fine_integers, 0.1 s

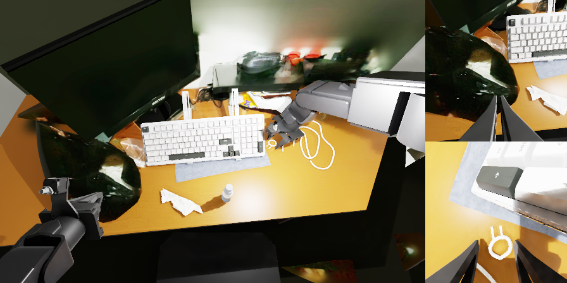R 561 -202 22, -18 33 -93, 87 49 0, 43. L 327 291 181, 77 -1 -64, -1 -100 1, 5. Base. Camera 218 24 625, 50 0 -87, -1 -100 0
56110,-20204,2225,-14055,-24164,-2773,4277,32661,29125,18101,28390,-34,13267,481,0,0,0

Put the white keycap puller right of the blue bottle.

55931,-20168,1529,-14049,-24143,-2731,4264,32663,29125,18101,28379,-39,13266,492,0,-5,6
